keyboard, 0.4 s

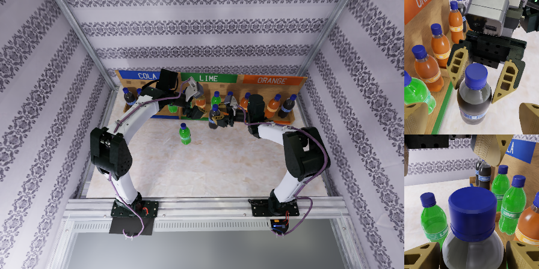R 53 662 487, -96 14 24, 24 1 97, 54. L -1 602 486, 89 44 9, 12 -3 -99, 76. Camera 848, -1 87 49, 100 1 0

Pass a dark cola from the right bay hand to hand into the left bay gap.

R> d1 w1 x41 L> d11 f3 w2 q1
